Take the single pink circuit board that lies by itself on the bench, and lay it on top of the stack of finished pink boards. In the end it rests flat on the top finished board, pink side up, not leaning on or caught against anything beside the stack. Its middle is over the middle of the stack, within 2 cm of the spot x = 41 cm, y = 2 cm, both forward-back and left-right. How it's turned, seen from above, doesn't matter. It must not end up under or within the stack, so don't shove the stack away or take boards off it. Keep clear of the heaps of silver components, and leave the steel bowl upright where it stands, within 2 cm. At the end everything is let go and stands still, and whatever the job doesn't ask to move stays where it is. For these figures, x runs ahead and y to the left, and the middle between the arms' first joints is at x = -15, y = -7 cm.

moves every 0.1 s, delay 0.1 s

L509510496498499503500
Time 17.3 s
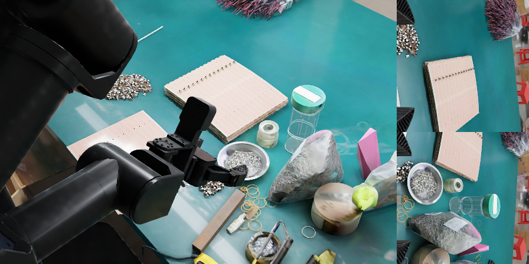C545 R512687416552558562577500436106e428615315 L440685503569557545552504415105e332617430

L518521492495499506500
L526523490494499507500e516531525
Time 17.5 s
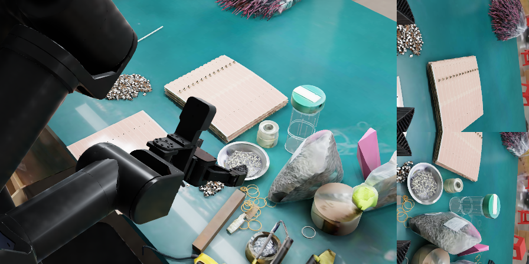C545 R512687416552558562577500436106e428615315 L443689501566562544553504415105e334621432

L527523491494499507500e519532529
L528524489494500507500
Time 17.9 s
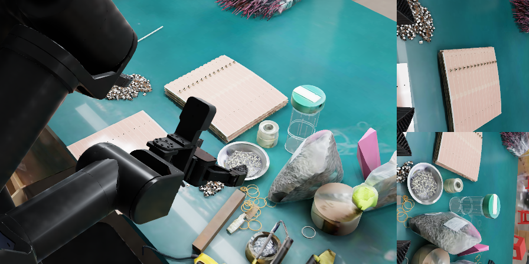C545 R512687416552558562577500436106e428615315 L452698498559571540554502416105e342632439

L520523492494498507500e528524518
L527526490494500508500
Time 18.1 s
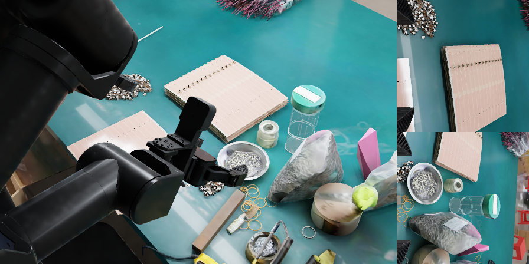C545 R512687416552558562577500436106e428615315 L453702497555574538555502417105e346635441

L520515494496500504500
L519515493496499504500
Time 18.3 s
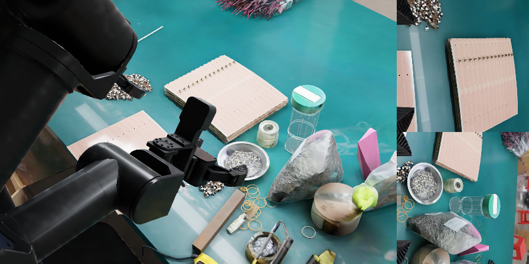C545 R512687416552558562577500436106e428615315 L459707495551578535555501417105e354641443

L520523492495499507500e534517513
L527526489493499508500e541518517
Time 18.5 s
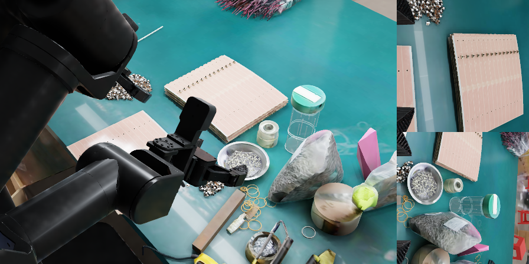C545 R512687416552558562577500436106e428615315 L462712492546582532556501417105e360644445

L518516496496499505500
L519515494496499504500
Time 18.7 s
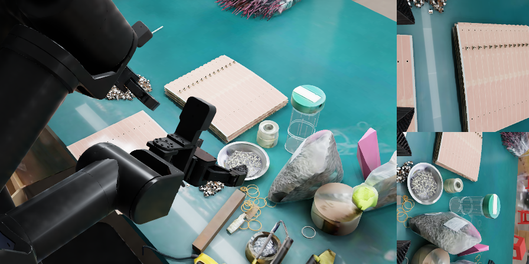C545 R512687416552558562577500436106e428615315 L467715492543585530557500418105e367647447

L520523491495499507500
L526526489494499508500e543509514
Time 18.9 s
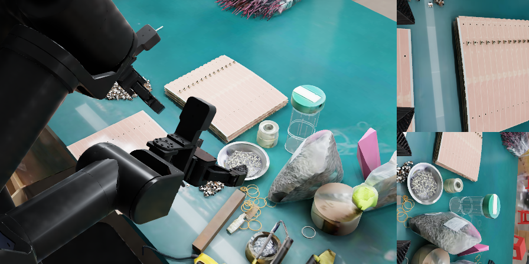C545 R512687416552558562577500436106e428615315 L468719490539587528558501418105e372648448

L517516494496499505500e525505517
L515517496496500505500
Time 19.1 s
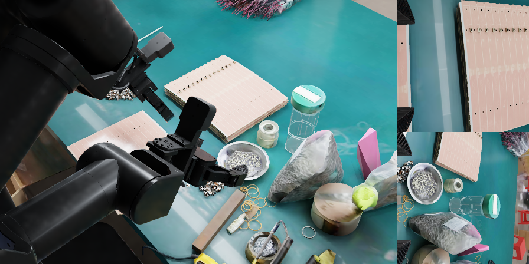C545 R512687416552558562577500436106e428615315 L474724488534591524558500419105e380650450

L517523494495499507500
L521523492495499507500
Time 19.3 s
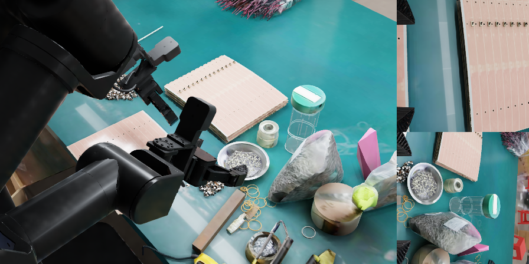C545 R512687416552558562577500436106e428615315 L476727487531592523559500419105e384650452

L515517495497500504500
L510515497498500503500
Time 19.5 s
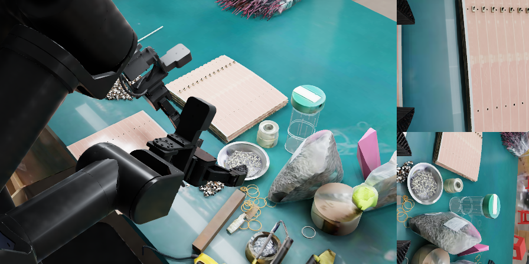C545 R512687416552558562577500436106e428615315 L480732486526594520559500419105e391650455

L508514495498499503500
L507513497
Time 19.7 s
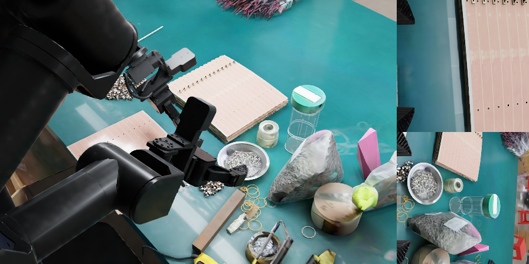C545 R512687416552558562577500436106e428615315 L481734485525595518560500420105e394650457

L506511498499500502500e507499515
L504509497e505499517
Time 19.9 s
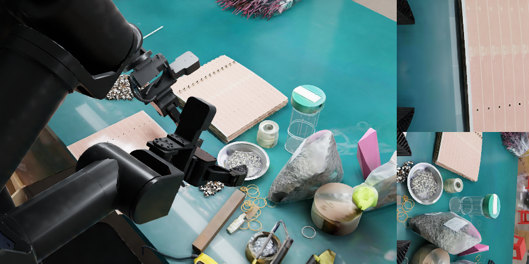C545 R512687416552558562577500436106e428615315 L482737484523596518560500420105e396650459

L503507501499501501500
L502507499499500501500
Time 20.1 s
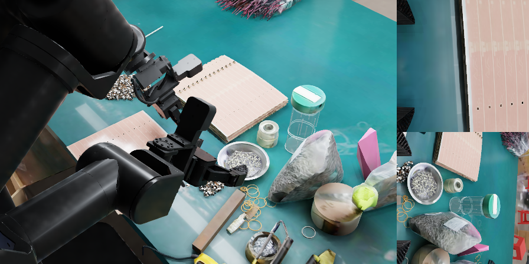C545 R512687416552558562577500436106e428615315 L483739484522596517560500420105e397650462

L503507500499500501500
L504507498499500502500e506498514
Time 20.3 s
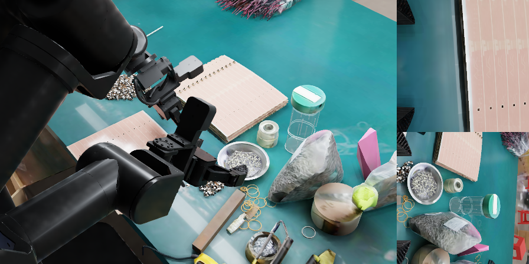C545 R512687416552558562577500436106e428615315 L484740484522596516560500420105e398649464

L503504499e503498517
L500502502
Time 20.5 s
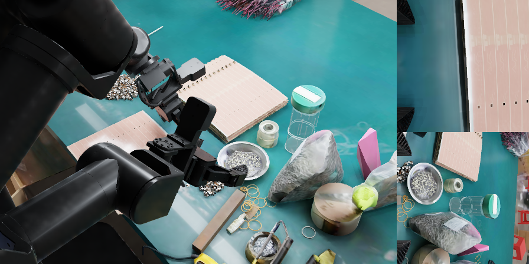C545 R512687416552558562577500436106e428615315 L485741483521597515560500420105e399649466

hold
hold
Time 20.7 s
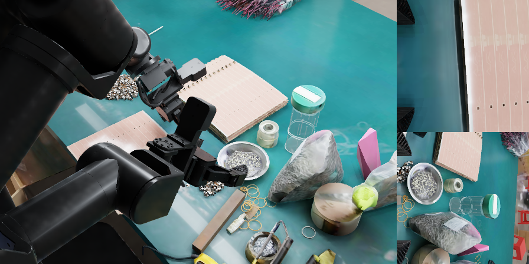C545 R512687416552558562577500436106e428615315 L485741483521597515560500420105e399649467

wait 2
L499503500
L498506499
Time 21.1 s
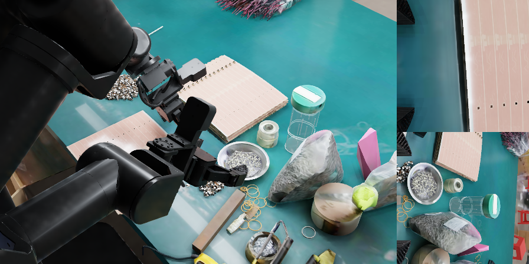C545 R512687416552558562577500436106e428615315 L485741483520597516560500420105e399649467

L498506499
L499505499e497498513
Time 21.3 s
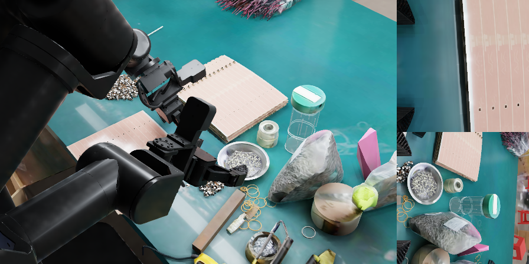C545 R512687416552558562577500436106e428615315 L484743483520597516560500420105e399649468

L500505499e497497516
L499505502
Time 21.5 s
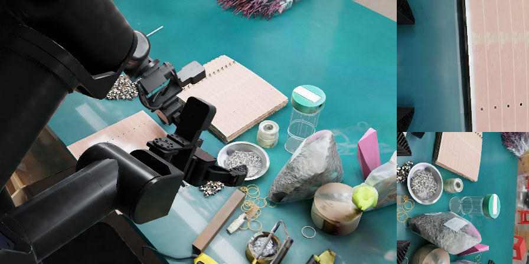C545 R512687416552558562577500436106e428615315 L484743483521597515561500420105e399648469

L500504500
L500503500
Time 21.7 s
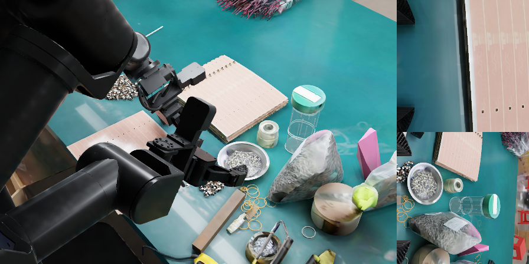C545 R512687416552558562577500436106e428615315 L484744483520597516560500420105e399648471

L499504500e499498510
L499505499e499497512
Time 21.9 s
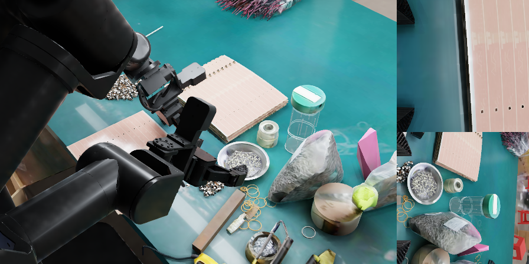C545 R512687416552558562577500436106e428615315 L485744483521597516560500420105e399648472

L500500500500500500500
L500500500
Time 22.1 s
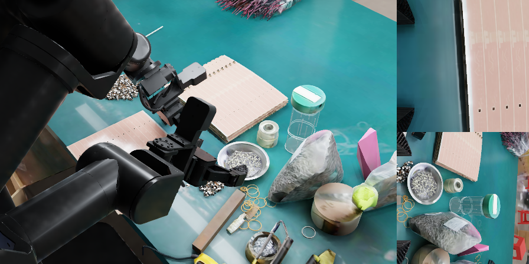C545 R512687416552558562577500436106e428615315 L485744483521596516561500420106e399647474

hold
hold
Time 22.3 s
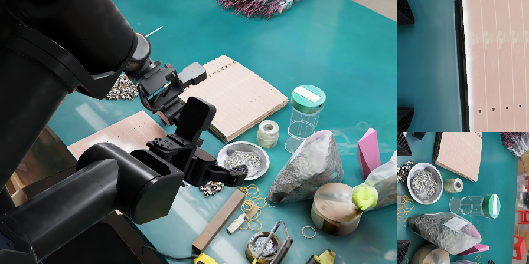C545 R512687416552558562577500436106e428615315 L485744484521596516561500420105e399647474

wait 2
L493500495
L487499491500501500500
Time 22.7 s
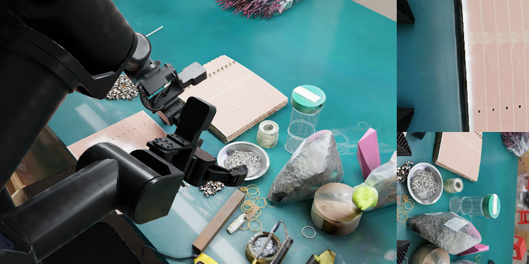C545 R512687416552558562577500436106e428615315 L485744483521596516561500421105e398647474

L484499489
L485499489
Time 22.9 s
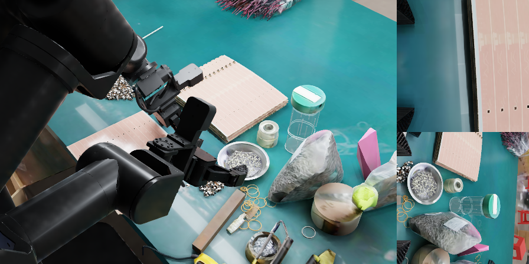C545 R512687416552558562577500436106e428615315 L481744481521596516560500420105e395648473

L486500488e485500504
L484501487e485499506
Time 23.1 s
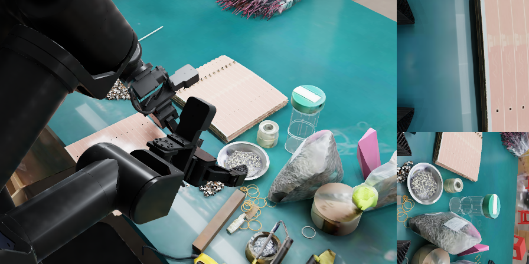C545 R512687416552558562577500436106e428615315 L479744480522596516561499421105e392648474

L483502487
L484501487
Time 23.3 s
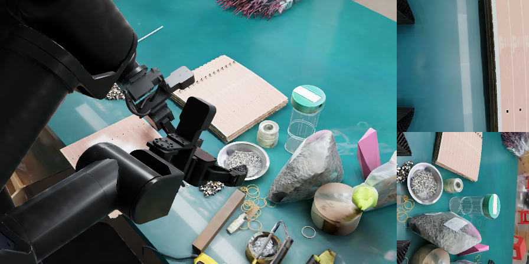C545 R512687416552558562577500436106e428615315 L477744478521596516561500420105e390648475

L487501489
L490501491
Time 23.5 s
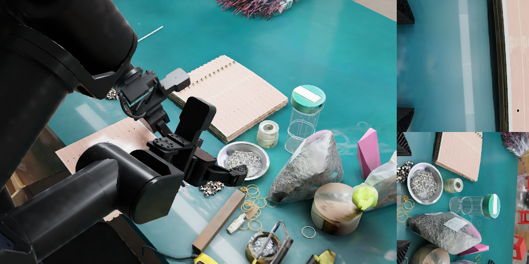C545 R512687416552558562577500436106e428615315 L474744476521596516560500420105e387648474

L494493494
L497486496
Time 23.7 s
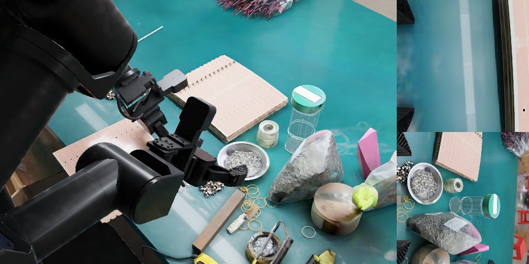C545 R512687416552558562577500436106e428615315 L473743475521596516560500420105e386648474

L489478493496496494500e470496504
L478473489493491488500e446492500
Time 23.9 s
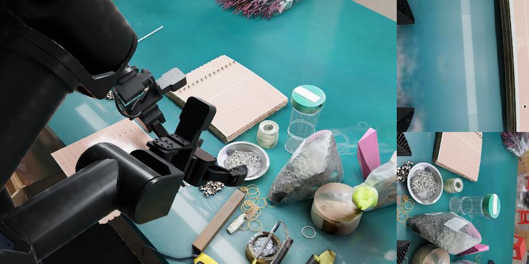C545 R512687416552558562577500436106e428615315 L472739474524596514562496422105e379647474

L468479486492489487492
L471483483492488487492
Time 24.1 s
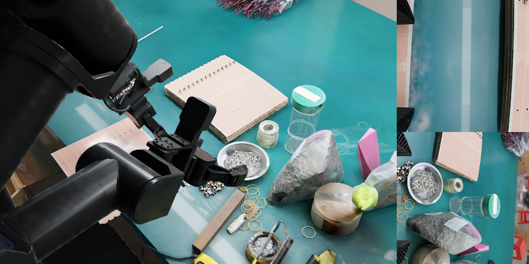C545 R512687416552558562577500436106e428615315 L466734471532594511567485427105e368645473

L471487484492488487486
L471488484492489487489
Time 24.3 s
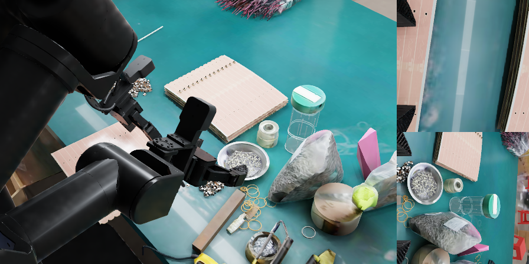C545 R512687416552558562577500436106e428615315 L461731469541591509571475434097e358642471

L470490485492489487485
L471490486492489487489
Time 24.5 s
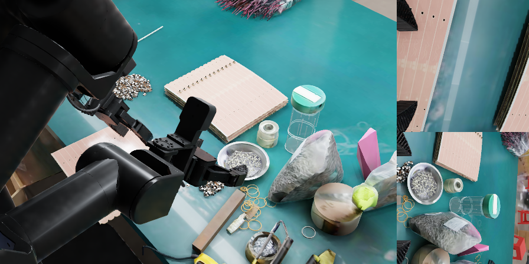C545 R512687416552558562577500436106e428615315 L457730467547588508573466440091e350639469

L470490486492488488485
L470490486492488488489
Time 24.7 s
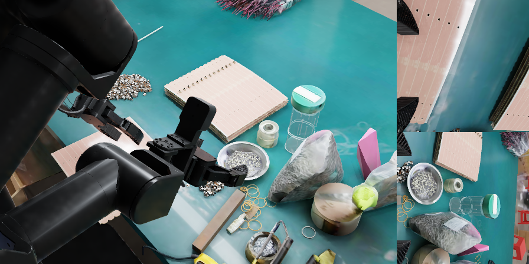C545 R512687416552558562577500436106e428615315 L451727464557582507573454450081e341632464

L469491484492489487486
L468494485492489488490
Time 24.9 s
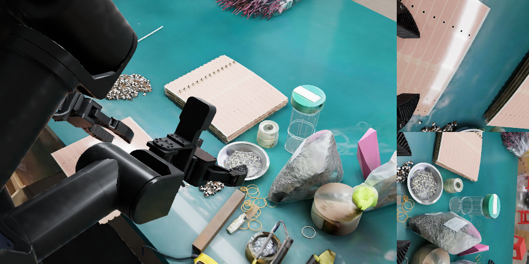C545 R512687416552558562577500436106e428615315 L447725461563578507572446457075e336629461

L465498485491488489486
L466500485491488488490e484479470
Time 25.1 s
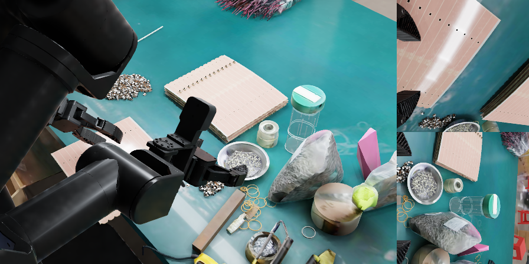C545 R512687416552558562577500436106e428615315 L440723458571570508569434469066e330623456

L465501484492488488486e488482469
L464501485492488488490
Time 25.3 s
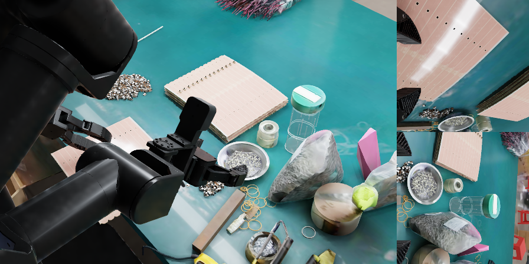C545 R512687416552558562577500436106e428615315 L434723455577563510564426479059e328619451

L465501485492488488486
L465502485492488489490
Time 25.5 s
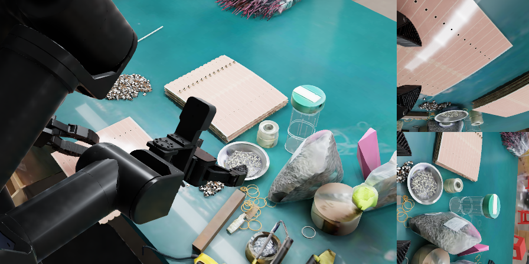C545 R512687416552558562577500436106e428615315 L427722452582556513557419488051e327617446

L466502485492489489486
L469503486493490490490
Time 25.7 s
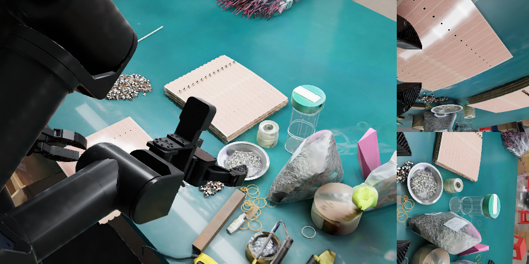C545 R512687416552558562577500436106e428615315 L421722449586549517550413498044e327616442

L478503491496493493493
L483505493497495495500
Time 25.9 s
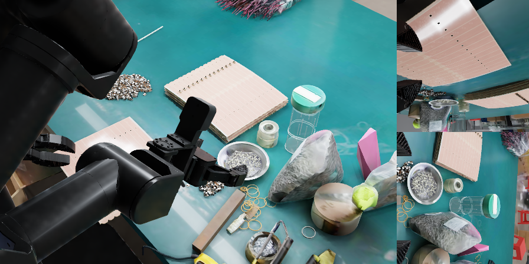C545 R512687416552558562577500436106e428615315 L416723447587545520545411504038e327616439

L486506495497496496500
L487507495497496497500
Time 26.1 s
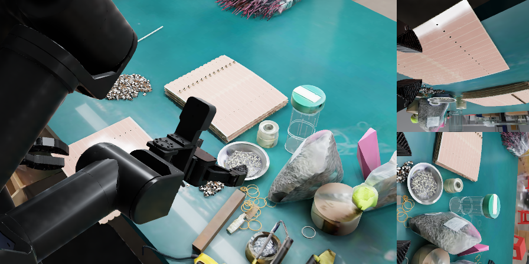C545 R512687416552558562577500436106e428615315 L413724445588542521542410507037e328617438

L490505496498497497500
L492504496499498497500
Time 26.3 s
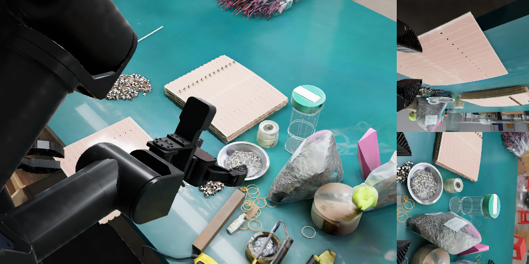C545 R512687416552558562577500436106e428615315 L410725444588541523540409509037e329617437

L494504498499498498500
L495503498499498498500
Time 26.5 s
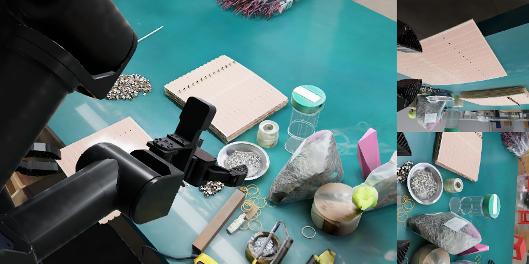C545 R512687416552558562577500436106e428615315 L409725444589540523538408510037e330618436

L495502498499498498500
L495503497499498498500
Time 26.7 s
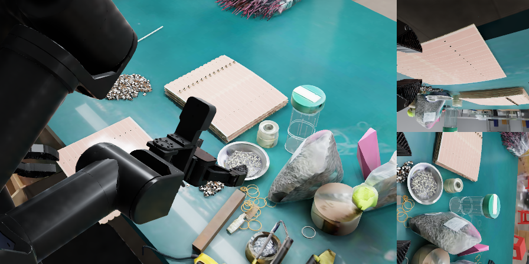C545 R512687416552558562577500436106e428615315 L408726443589538525537408512037e331619436

L496502498
hold
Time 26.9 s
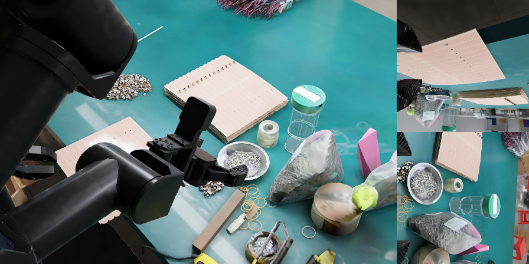C545 R512687416552558562577500436106e428615315 L407726443589538525536407512037e331619435

hold
hold
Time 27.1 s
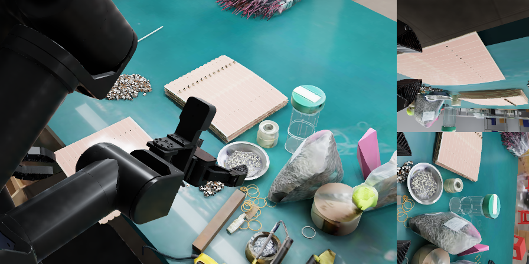C545 R512687416552558562577500436106e428615315 L407726443589538525536407512037e332621435

hold
L501510500501499494500
L501520500503499489500
L500529501504500488500
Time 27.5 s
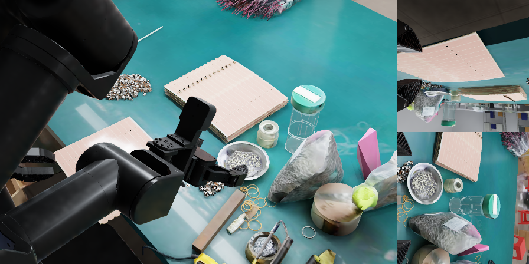C545 R512687416552558562577500436106e428615315 L406729443592529527527404511037e338627435

L500531501504500487500
L511522504502500493500
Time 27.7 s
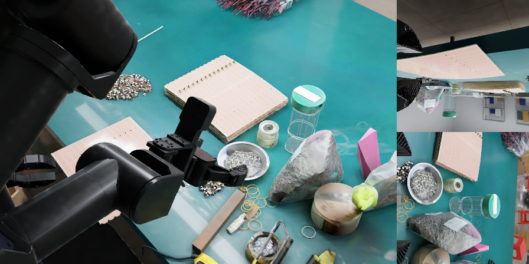C545 R512687416552558562577500436106e428615315 L406733442594522527520402509037e346634436

L522512507e529518509
L531504510
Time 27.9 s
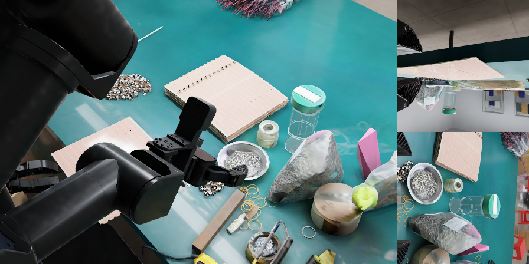C545 R512687416552558562577500436106e428615315 L410737444594518528516402508037e357641438

L534501508
L522499506
